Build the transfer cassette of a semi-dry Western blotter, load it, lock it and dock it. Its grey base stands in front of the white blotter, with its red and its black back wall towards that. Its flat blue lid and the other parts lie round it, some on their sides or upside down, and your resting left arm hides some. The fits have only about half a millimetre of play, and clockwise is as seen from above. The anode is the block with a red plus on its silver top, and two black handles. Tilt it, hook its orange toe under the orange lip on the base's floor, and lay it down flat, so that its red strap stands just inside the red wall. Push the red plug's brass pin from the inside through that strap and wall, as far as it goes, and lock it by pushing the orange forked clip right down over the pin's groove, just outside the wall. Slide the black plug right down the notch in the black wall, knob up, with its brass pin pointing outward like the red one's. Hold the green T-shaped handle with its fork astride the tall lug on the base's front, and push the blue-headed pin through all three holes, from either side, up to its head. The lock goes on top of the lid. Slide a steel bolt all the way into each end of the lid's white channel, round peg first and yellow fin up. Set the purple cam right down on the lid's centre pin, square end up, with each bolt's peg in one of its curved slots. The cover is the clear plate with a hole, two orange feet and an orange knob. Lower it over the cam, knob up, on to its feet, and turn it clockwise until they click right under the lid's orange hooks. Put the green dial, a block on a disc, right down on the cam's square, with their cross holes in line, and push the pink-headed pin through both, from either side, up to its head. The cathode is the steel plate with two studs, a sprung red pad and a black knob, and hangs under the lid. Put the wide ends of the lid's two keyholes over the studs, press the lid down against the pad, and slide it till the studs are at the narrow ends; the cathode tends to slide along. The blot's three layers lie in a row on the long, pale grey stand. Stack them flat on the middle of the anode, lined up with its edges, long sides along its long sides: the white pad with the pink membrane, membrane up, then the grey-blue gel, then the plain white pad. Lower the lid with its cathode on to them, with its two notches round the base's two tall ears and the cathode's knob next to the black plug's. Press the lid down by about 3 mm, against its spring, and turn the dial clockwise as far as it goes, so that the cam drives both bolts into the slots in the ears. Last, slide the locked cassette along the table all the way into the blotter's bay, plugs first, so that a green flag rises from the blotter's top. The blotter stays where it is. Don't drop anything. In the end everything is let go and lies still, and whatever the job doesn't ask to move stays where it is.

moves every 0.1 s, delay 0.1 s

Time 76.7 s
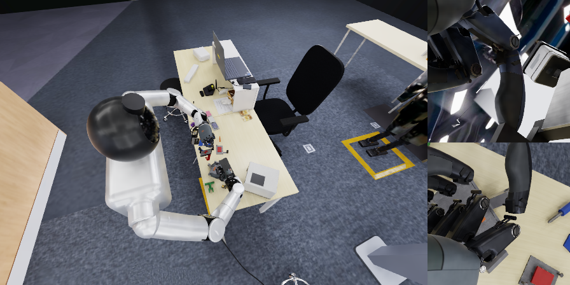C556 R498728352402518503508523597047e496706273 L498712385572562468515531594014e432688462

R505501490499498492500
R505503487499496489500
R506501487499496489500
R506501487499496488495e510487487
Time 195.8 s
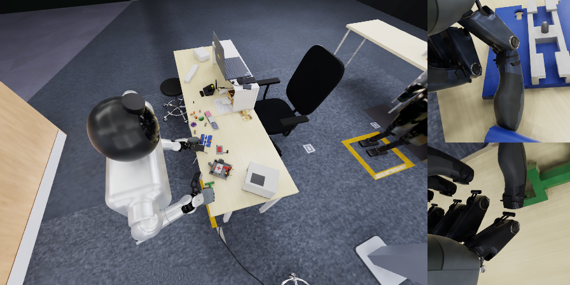C556 R480760334460584535589528536031e417723273 L474771414537590478447501415011e381720399

R511502506502503492500
R512502507502503491500
R511502506502503492500
R511502507502503492500e508503493
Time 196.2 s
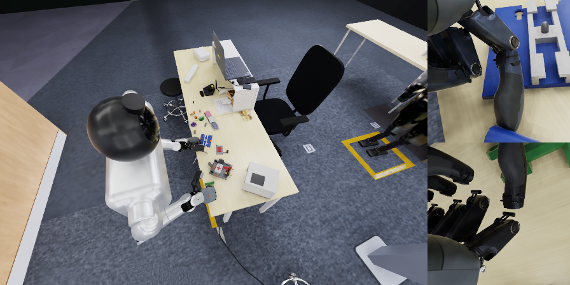C556 R485761336472587540593515532031e417724273 L474771414537590478447501415011e381720399

R512502507502503491500e510504493
R513502505501503491500
R511502506501503492500
R510502506502503494500
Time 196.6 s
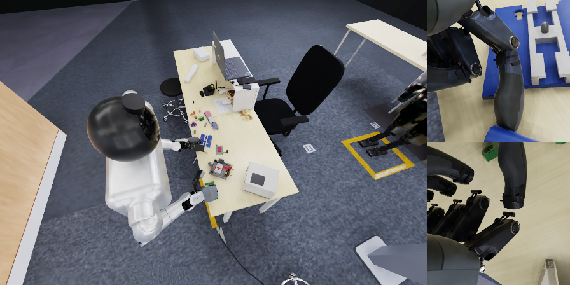C556 R489762339486589543596502528031e420725272 L474771414537590478447501415011e381720399

R509502506502502494500e510503497
R508502506502502494500e511504495
R508504503501502495500
R507504503501502496500
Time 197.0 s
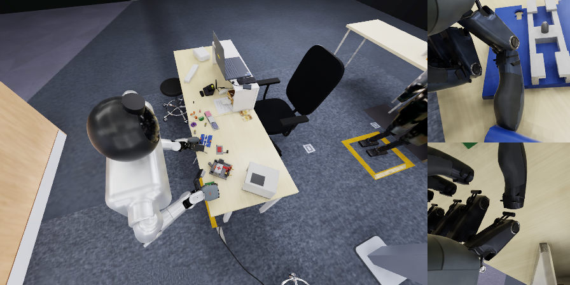C556 R493763341495588546597493524031e423726271 L474771414537590478447501415011e381720399

R506502504501501496500
R504500504
R502502502e508502496
R501504501e508502494
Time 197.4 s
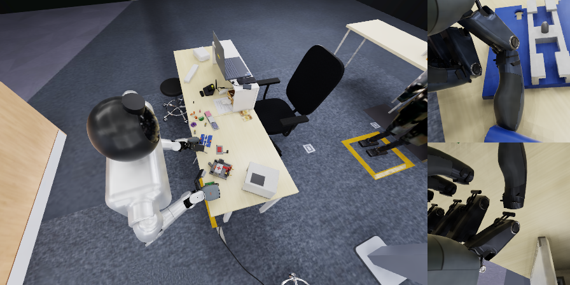C556 R494764342499588548597489523031e424726272 L474771414537590478447501415011e381720399

R502506499
R501505500
R501504501
R501504501
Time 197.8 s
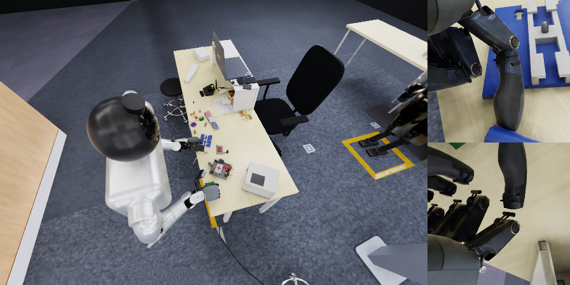C556 R495766342499588547597488523031e426726271 L474771414537590478447501415011e381720399

R501504501
R501504500
R501503500e506502496
R501504500e507502496
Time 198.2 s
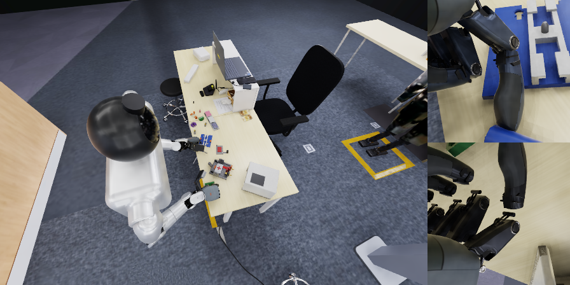C556 R495768342499588547597489523031e426727271 L474771414537590478447501415011e381720399

R502504500
R501503500500501500483
R501503500500501500483
R500503501500500500493
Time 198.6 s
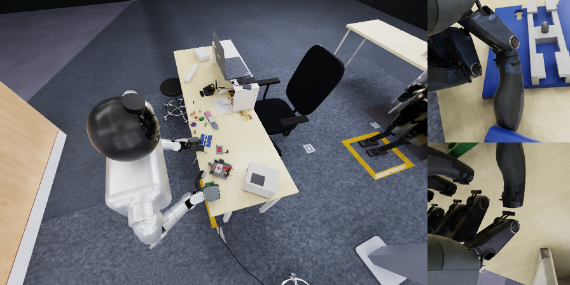C556 R495769342500588547597488522024e428727270 L474771414537590478447501415011e381720399

hold
hold
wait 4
R500501500
R500503500
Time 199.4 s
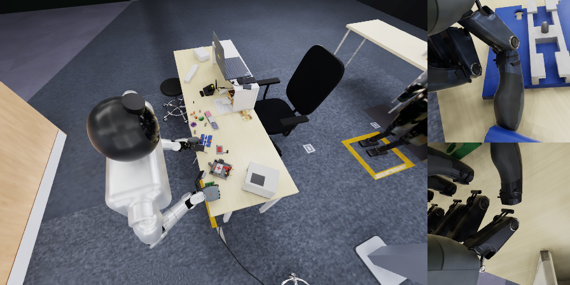C556 R495770342500588547597488522020e428727270 L474771414537590478447501415011e381720399

R500503500
R500503500
R501504500
R501503500
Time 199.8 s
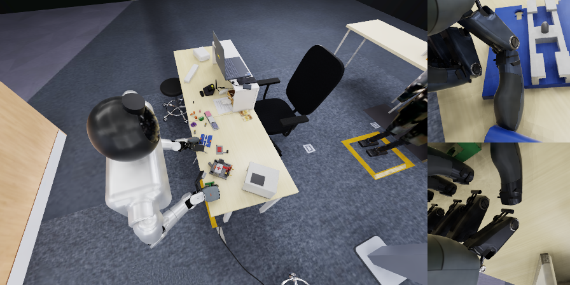C556 R495771342500588547597488522020e428727270 L474771414537590478447501415011e381720399

R500500500
R500500500
hold
hold
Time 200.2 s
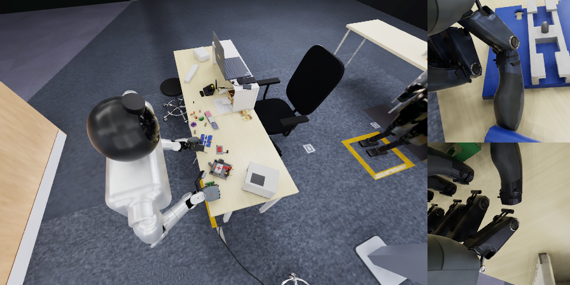C556 R495771343500588548597488522020e429727271 L474771414537590478447501415011e381720399

hold
R500501499500500500483
R500500500500500499483
R500500500500500500493
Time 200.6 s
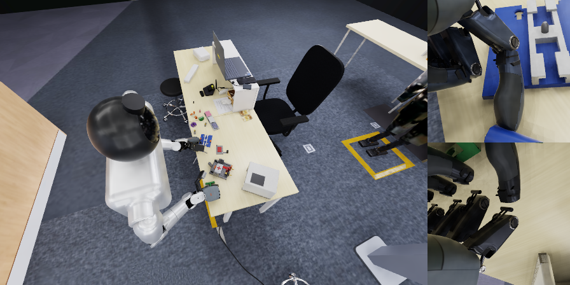C556 R495771343500588548597488522012e429727271 L474771414537590478447501415011e381720399

R500501500500500500493
R500500500500500500493
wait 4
R500487501 L500488499500502500494
R499474502500498500493 L499475498500505500494
R498476504501496499493 L499482498501506500494
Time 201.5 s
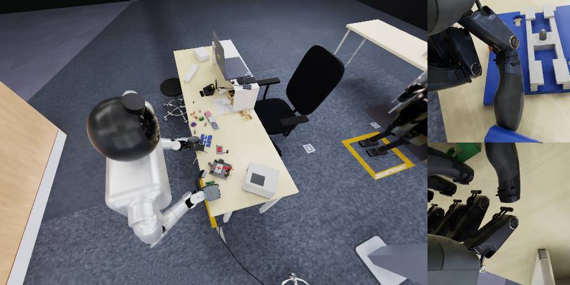C556 R495767343499588547597488523012e428727270 L474768414536590477445500416011e380719399

R498485505501496500493 L498494499501505500494
R498488506501496501493 L498498498500505500494
R499486507501495500493 L499498498500506500494
R500486507501495500493 L499498498501506500494
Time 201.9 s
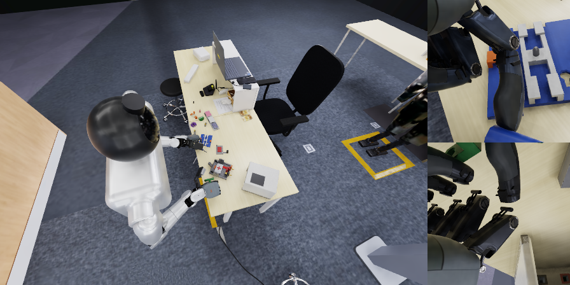C556 R494760345496587548595489529012e428727269 L474764413534591475439501421011e378719402

R500486507501495500493 L499497498501506500494
R500486507501495500493 L500497497500506500494
R500492504 L500499498500504500494
R500492505501497499493 L500499499500504500494
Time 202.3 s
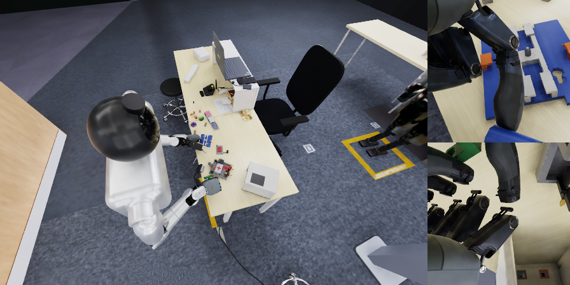C556 R494755348492587549593489535012e430728269 L473763412532591473433501425011e377720404

R498490508501495500493 L500497498500506499494e498500501
R499488510501494500493 L500497498501507499494e498500502
R499488510501494500493 L499498499501506500494
R499487510501494500493 L499498499501506500494
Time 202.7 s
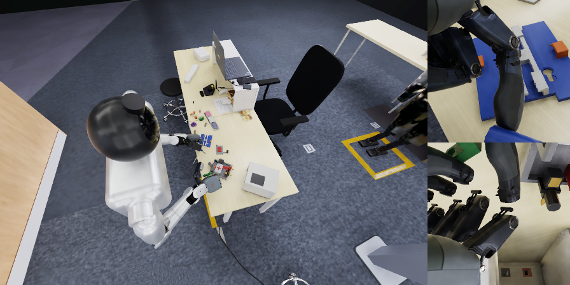C556 R493752351487587549590490542012e433728270 L473763412530591471427502431011e376720406

R499488509502494500493 L500497498500506500494
R499490511502493500493 L500497497500508500494
R498493513502491500493 L500496497501509500494
R499493514502491500493 L500496498501509500494
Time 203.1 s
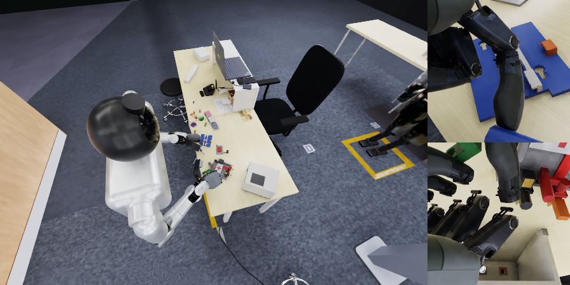C556 R491748355482585549586490550012e436728271 L473762411526591468421501439011e376720409

R499494514501491500493 L500496497501510499494
R499495510501494500493 L500497498501507499494
R499495511501494500493 L500497498500506500494
R498495513502492501493 L500497497500508500494
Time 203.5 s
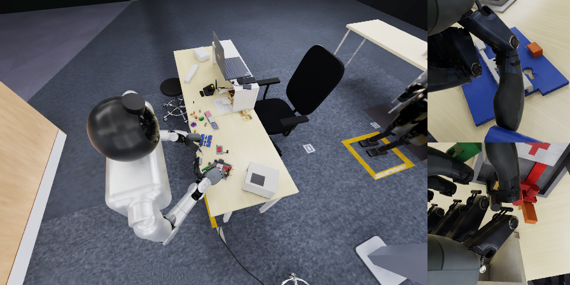C556 R490747360476585547580490559012e441729274 L472761410522592467414502449011e375720414

R499493515502491501493 L500496498501510500494
R498493514502491500493 L500496498501510500494
R499494510502494500493 L501497499501506499494
R499496510501495500493 L500497498500506499494
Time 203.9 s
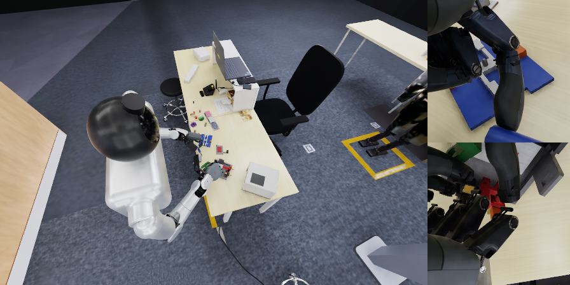C556 R489745365469583545572490568012e446729276 L472760409518592465409502459011e376720419

R498495513501492501493 L500497497500509500494
R497493515502491501493 L500496498501510500494
R499493515502491500493 L500496497501509500494
R499495511502494500493 L500497498501506500494
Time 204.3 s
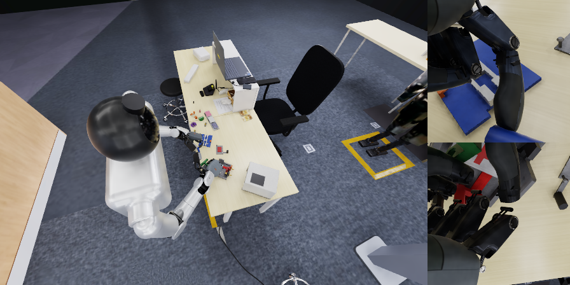C556 R488744370462582543564490576012e451728279 L472759408513592463404502471011e377720423

R500499510502495500493 L500497498501506499494
R497503513501492501493e518497504 L500497497500509500494
R498503514501491501493e522495506 L500497497500510500494
R502503513502492499493 L500496498501509499494
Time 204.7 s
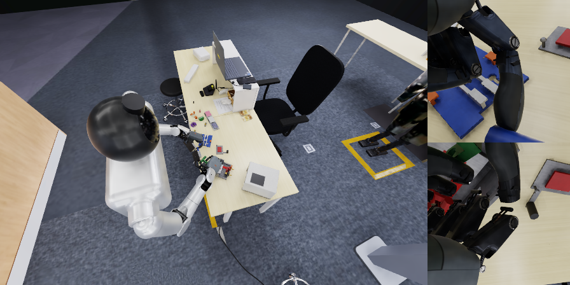C556 R486744375456581540556490582012e456727282 L471757407509592463402502481011e378720427

R501502509501495499493 L499498499501506500494
R500503509501495500493 L500498499500506500494
R498507510501493501493 L500497497500507500494
R499508511501494500493 L500498498501507500494
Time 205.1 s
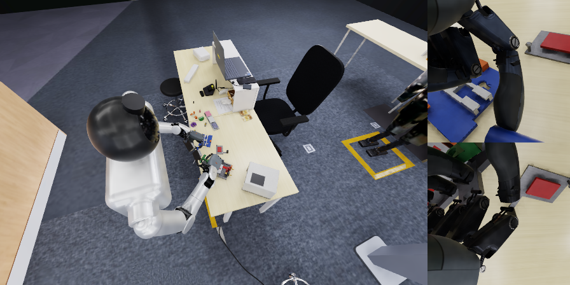C556 R486747379452580536548489587012e461725285 L471756406506592462400503491011e380719431

R499507511502494500493 L500498498501507500494
R499507510502494500493 L500498498501507500494
R500507509501495500493 L499499498500506500494
R500507507500497500493e512494505 L499499498500506501494
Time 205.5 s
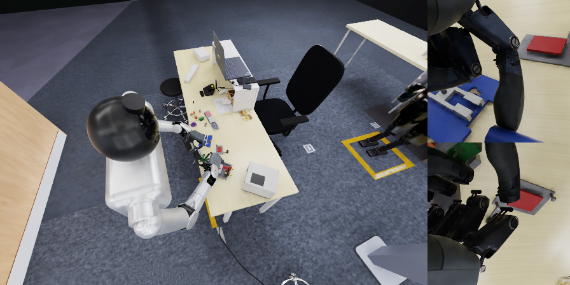C556 R485751382448579533540488591012e465724288 L471755405502593463400503501011e382719434

R500507504e510496502 L499498498501507501494
R503508501 L500497499501507500494
R502508500500499500493 L500498499500507500494
R501507501 L500499499500506500494
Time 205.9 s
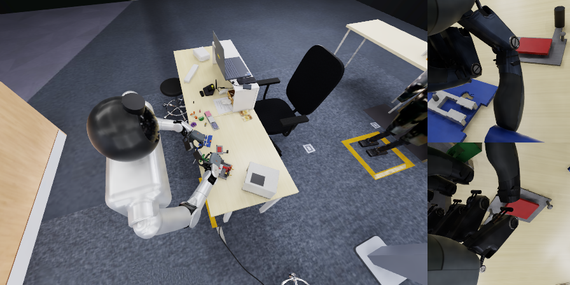C556 R485754384447579532539488592012e468722290 L471754404498593463401502510011e384718437

R500505502 L500499499501505500494
R500503502 L499499499500504500494
L499498498500507500494
L499498497501510501494
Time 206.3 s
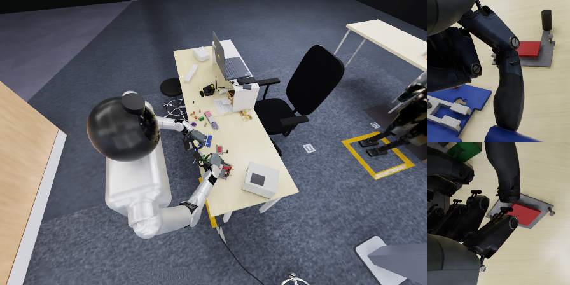C556 R485756384447579532538489592012e469722290 L471754404496593464402502518011e386718440

L500497498501510500494
Re506498498 L500497499501509500494
Re507498498 L499499499501508500494
R503501498 L500498499501507500494
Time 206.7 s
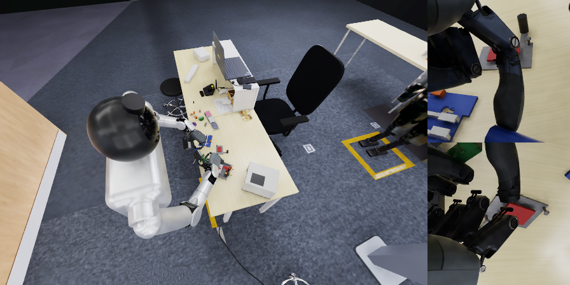C556 R484756385447578532538488592012e469721290 L470753403490593465405502531011e390716443

L500498499501507500494
L500498499501507500494
L500499499501507500494
L500499499501506500494
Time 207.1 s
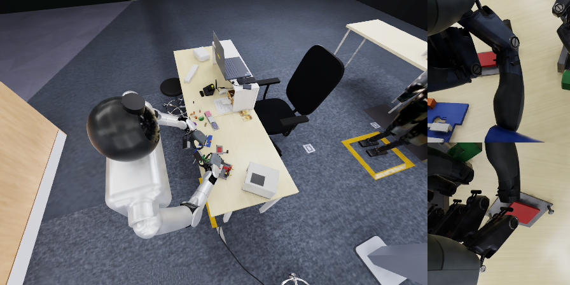C556 R485756384447579532538488592012e470721290 L470752402487594467409502541011e393715446

L500499499501506500494
L499499499501506500494
L499499499501507501494
L499499499501507501494
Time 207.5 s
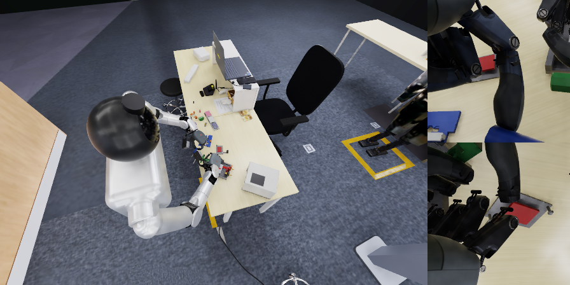C556 R485756384447579532538488592012e470721290 L470751401484594469413501549011e396714448

Re506498498 L500498499501507500494
Re506498498 L500499500501506500494
R503501499
hold
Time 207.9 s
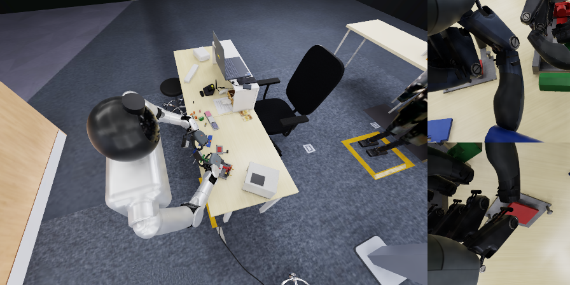C556 R485756384447579532538488592012e472721289 L470750400481594471417501556011e399713450

hold
hold
hold
hold
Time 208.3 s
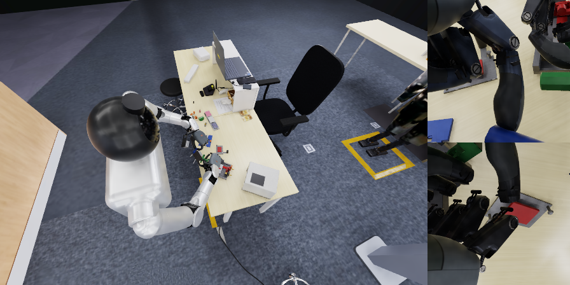C556 R485756384447579532538488592012e472721289 L470750401481594472417500556011e400713450

hold
hold
R498501499500499499493
R497501498500498498493
R497501497
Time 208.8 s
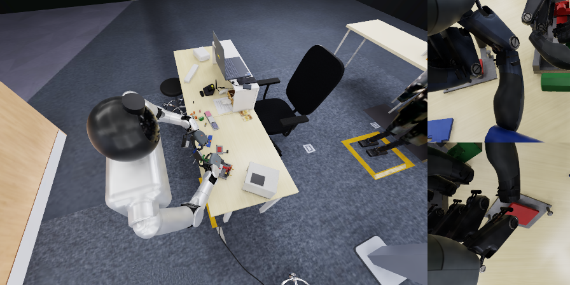C556 R485756384448579531537488592012e472721289 L469750401481594472418500557011e400713450

R498500498
R498501499
hold
hold
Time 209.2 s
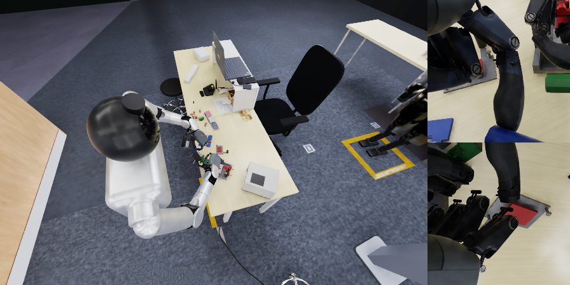C556 R484756383448580531536487592012e472721289 L469750401481594472418500557011e400713450

hold
hold
R498501500499499500493
R499500500
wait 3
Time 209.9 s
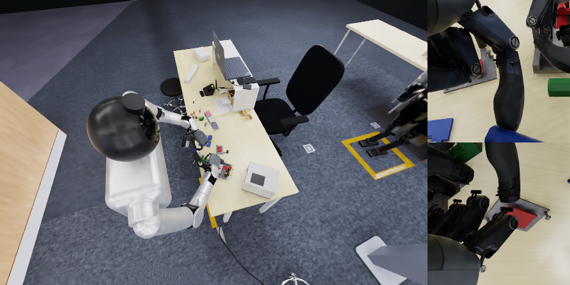C556 R484757383448580530535488593012e472721289 L469750401481594472418500557011e400713450

hold
R500501500
R500503500
R500504500
R499505501
R499504500
R499503500
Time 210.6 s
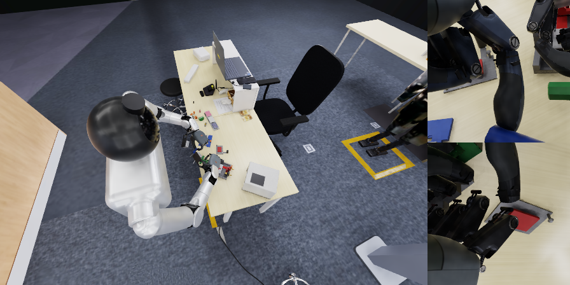C556 R484758383448580530536488593012e472721289 L469750401481594472418500557011e400713450

R499504500
R499505500
R499504501
R499503501
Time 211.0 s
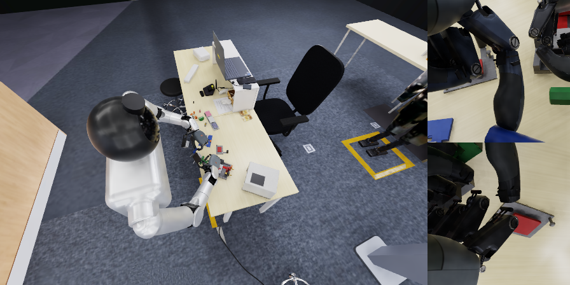C556 R484760383448580530536488593012e472721290 L469750401481594472418500557011e400713450

hold
hold
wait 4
L505502503499498499494
L509504506498497498494
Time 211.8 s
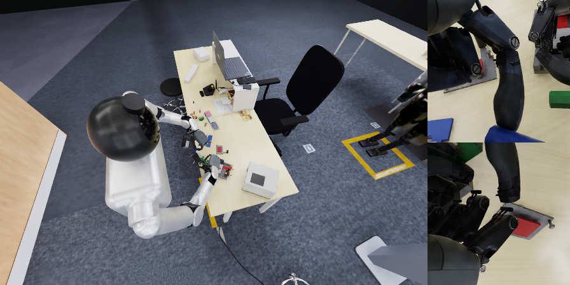C556 R484761383448580530535488593012e472721290 L470751401481594472417500556011e400713450

L512504508497497498494
L512503507497497498494
L513503507497496497494
L511503506497497497494
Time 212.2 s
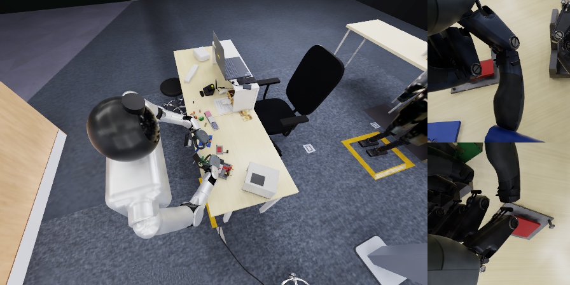C556 R484761383448580530535488593012e472721290 L474753404485593468415504553011e401713450

L511503506498497498494
L513503506498497498494
L513503507497497497494
L513504507497496497494e507497504
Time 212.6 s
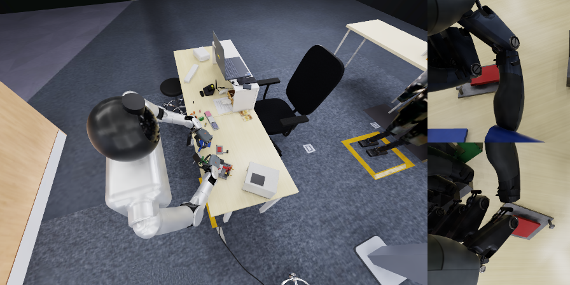C556 R484761383448580530535488593012e472721290 L478755407489593464413508549011e403713450

L512504507497496498494e508496504
L510504508498497498494
L511504507498497498494
L512504506497497498494
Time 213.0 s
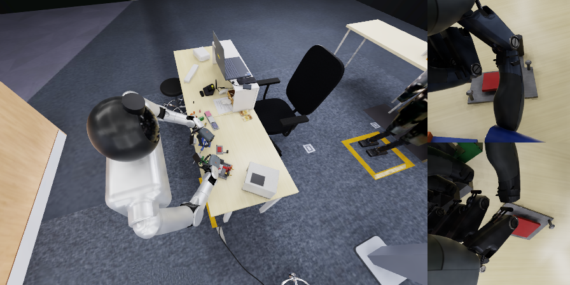C556 R484761383448580530535488593012e472721290 L482757410493592461411513545011e405712450

L513503506497497497494
L513503506497497497494
L513503506497497497494e511496502
L511502505498497498494e510495503
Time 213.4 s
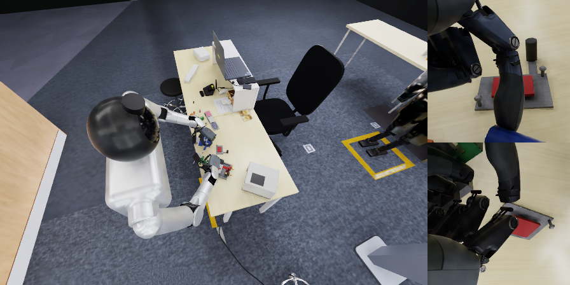C556 R484761383448580530535488593012e472721290 L487759413498590457410517540011e408712449

L511503503499498498494
L514504500497498496494
L515504496496498496494
L514504496497498496494
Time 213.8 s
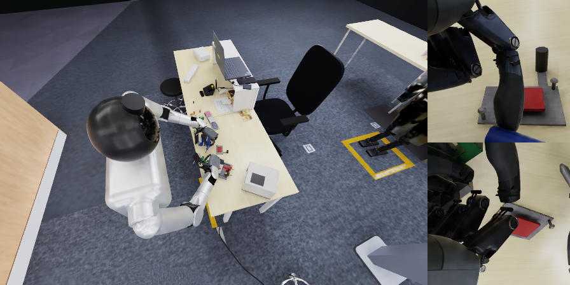C556 R484761383448580530535488593012e472721290 L492760414503589454410522537011e412711448

L511502497498498496494
L510501494498499496494e510497498
L510500491498500496494e512496498
L510501491499500497494
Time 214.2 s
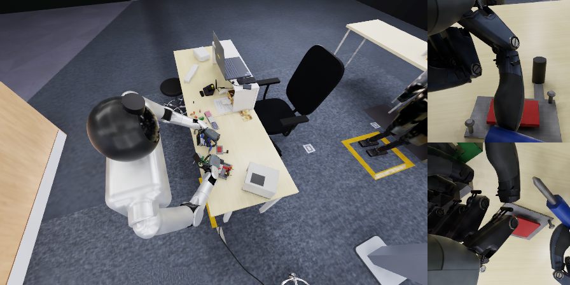C556 R484761383448580530535488593012e472721290 L496762413509587451410528534011e417711446

L509501491498499497494
L507500491498500497494
L506500491499500497494
L505500491499500497494
